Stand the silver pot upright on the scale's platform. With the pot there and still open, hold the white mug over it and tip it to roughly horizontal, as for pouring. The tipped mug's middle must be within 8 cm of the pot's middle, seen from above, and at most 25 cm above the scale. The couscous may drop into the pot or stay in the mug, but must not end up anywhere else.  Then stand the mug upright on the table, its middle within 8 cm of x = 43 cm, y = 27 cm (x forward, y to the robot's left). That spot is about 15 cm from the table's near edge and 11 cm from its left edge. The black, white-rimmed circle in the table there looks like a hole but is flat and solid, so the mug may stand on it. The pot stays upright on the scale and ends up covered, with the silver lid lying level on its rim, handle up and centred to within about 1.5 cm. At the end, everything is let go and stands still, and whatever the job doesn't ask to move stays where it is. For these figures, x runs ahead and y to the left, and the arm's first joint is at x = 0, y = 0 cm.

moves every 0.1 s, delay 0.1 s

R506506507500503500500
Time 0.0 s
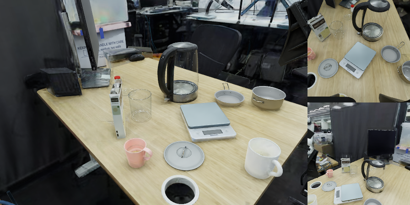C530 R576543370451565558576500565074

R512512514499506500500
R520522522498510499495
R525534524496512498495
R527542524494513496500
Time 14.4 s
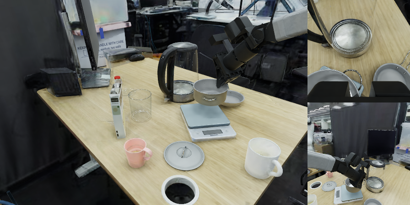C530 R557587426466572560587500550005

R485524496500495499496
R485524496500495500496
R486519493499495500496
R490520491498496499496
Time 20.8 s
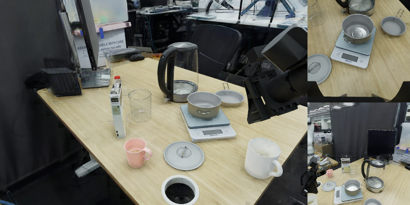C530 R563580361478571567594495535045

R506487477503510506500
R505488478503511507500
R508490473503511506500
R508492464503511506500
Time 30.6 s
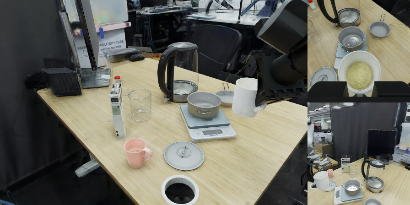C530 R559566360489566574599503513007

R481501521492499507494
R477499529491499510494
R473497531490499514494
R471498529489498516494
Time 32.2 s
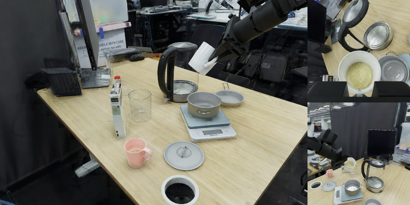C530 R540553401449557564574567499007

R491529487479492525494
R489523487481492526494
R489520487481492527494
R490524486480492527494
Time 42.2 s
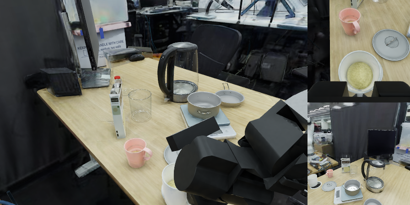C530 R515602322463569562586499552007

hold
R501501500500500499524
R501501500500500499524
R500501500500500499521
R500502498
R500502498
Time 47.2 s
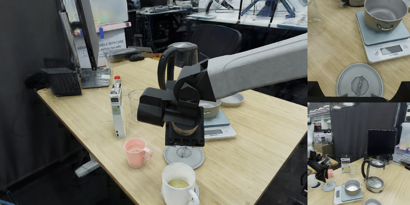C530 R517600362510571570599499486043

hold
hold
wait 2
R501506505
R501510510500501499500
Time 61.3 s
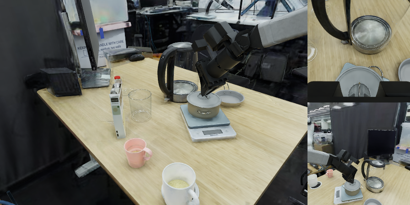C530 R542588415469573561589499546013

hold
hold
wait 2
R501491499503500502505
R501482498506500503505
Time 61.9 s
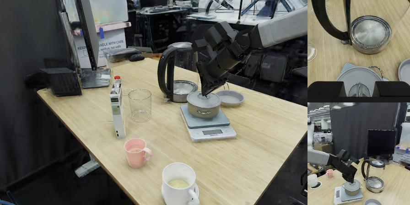C530 R541588415469572561589499546012

R506469489508500504514
R512458479508500504512
R518449469507500504521
R521446461506500503514
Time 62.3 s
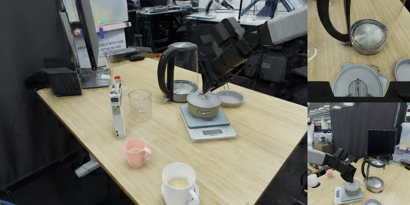C530 R545580411466568565589500546035

R517458462504500502514
R514473466502500500505
R509490477500501499505
R507502485
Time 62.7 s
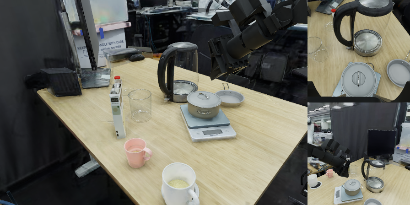C530 R548567403463564568588500547049

R505505490
R504504490
R504503490
R503502491
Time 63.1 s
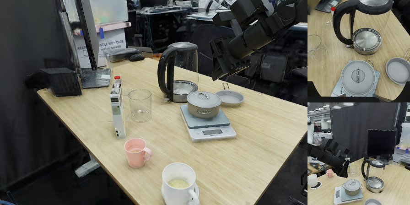C530 R549568402465565567588499547049

R502500493
R501497496
R501496498
R500497499
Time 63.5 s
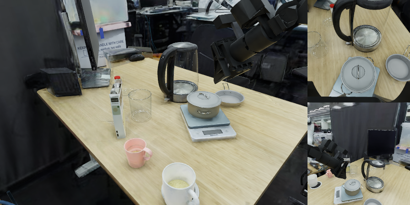C530 R550568400465565567589499546049

hold
hold
hold
hold
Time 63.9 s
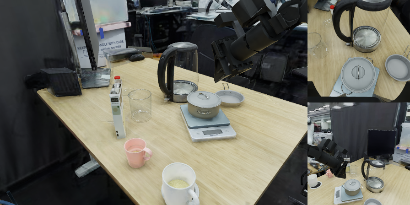C530 R550568400465565568589499546049

hold
hold
hold
hold
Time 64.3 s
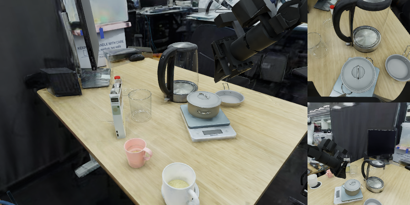C530 R550568400465565568589499546049

hold
hold
hold
hold
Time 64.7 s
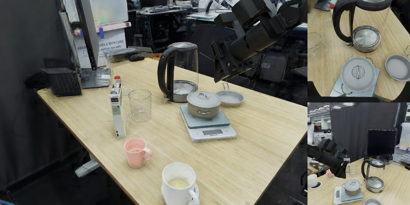C530 R550568400465565568589499546049

hold
hold
hold
hold
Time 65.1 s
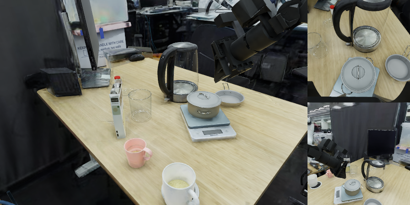C530 R550568400465565568589499546049

done
